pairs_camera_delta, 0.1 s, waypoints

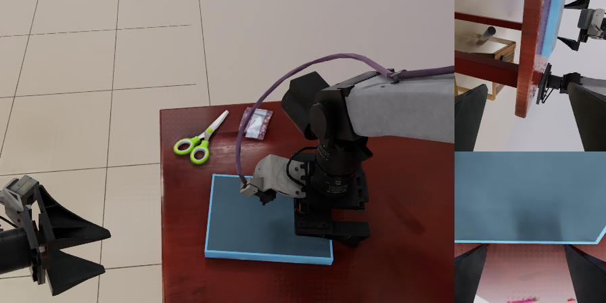R 181 99 731, 2 62 78, 6 -78 62, 87. L -189 143 696, 85 -16 50, 25 -71 -66, 87. Camera 653, 0 -61 -79

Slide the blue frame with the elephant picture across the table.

R: position x=-3 y=-1 z=+0 rotation rx=-0.5 ry=+0.3 rz=+0.2 | L: position x=-1 y=-2 z=+1 rotation rx=+0.1 ry=-0.6 rz=-0.1
